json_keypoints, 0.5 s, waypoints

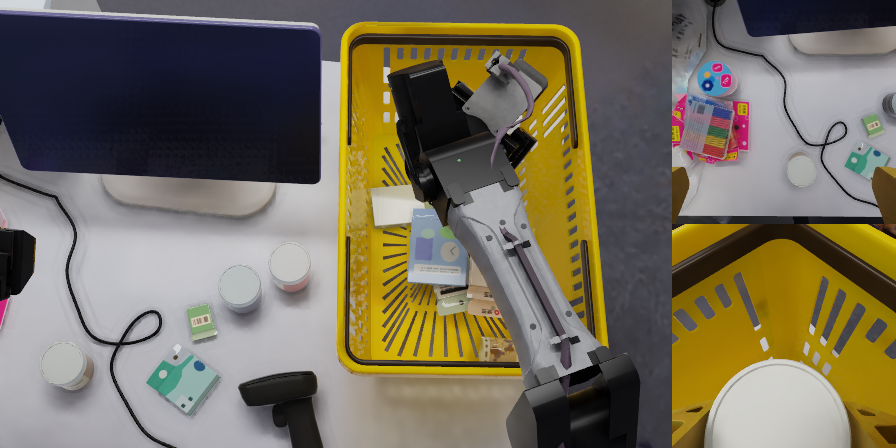R 528 -173 205, 66 -43 -62, -57 -82 -4, 53. L 275 350 316, 46 1 -89, 0 -100 -1, 94. Camera 64 -38 1088, 33 4 -94, 12 -99 0
{"right": {"points": [449.4, -121.5, 279.3, 549.1, -143.1, 206.1, 507.0, -203.2, 203.3]}, "left": {"points": [219.0, 349.2, 421.9, 274.6, 292.9, 315.2, 274.6, 406.9, 316.0]}}

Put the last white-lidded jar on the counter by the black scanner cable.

{"right": {"points": [302.7, -47.3, 396.3, 398.9, -51.1, 322.9, 391.5, -82.6, 322.0]}, "left": {"points": [218.9, 349.3, 422.1, 274.5, 292.9, 315.4, 274.6, 406.9, 316.2]}}
